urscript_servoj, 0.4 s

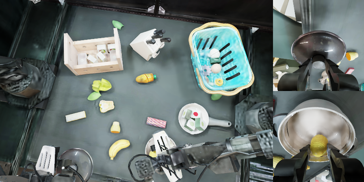R joints 26 12 26 0 30 -3, -188 -82 48, -15 31 -94, -87 -49 -2, 30. L joints -53 2 22 25 55 -71, -268 182 129, 3 -41 -91, 100 7 1, 26. Camera -128 -4 720, 24 4 -97, 17 -99 0
servoj([0.4465, 0.2033, 0.4588, -0.0047, 0.5271, -0.0495]) # right
rq_move(135) # right
servoj([-0.9336, 0.0434, 0.3806, 0.4395, 0.9604, -1.2345]) # left
rq_move(148) # left

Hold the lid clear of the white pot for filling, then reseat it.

servoj([0.4547, 0.2048, 0.4525, -0.0041, 0.5293, -0.0511]) # right
rq_move(86) # right
servoj([-0.9336, 0.0453, 0.3806, 0.4395, 0.9604, -1.2347]) # left
rq_move(255) # left
